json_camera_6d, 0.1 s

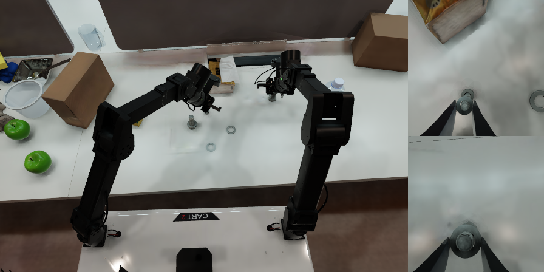R 282 -182 979, 4 0 100, 100 1 -4, 36. L 6 -121 956, 30 10 95, 81 50 -30, 19. Camera 832, -2 -50 -87
{"right": {"position": [0.282, -0.182, 0.979], "rotation": [0.012, -1.000, 0.001, 0.999, 0.012, -0.036], "gripper": 0.036}, "left": {"position": [0.006, -0.121, 0.956], "rotation": [0.505, -0.860, -0.069, 0.811, 0.500, -0.303], "gripper": 0.019}}

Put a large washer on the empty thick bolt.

{"right": {"position": [0.283, -0.177, 0.987], "rotation": [0.015, -1.000, 0.009, 0.999, 0.014, -0.038], "gripper": 0.000}, "left": {"position": [0.006, -0.122, 0.957], "rotation": [0.501, -0.862, -0.079, 0.812, 0.500, -0.302], "gripper": 0.000}}
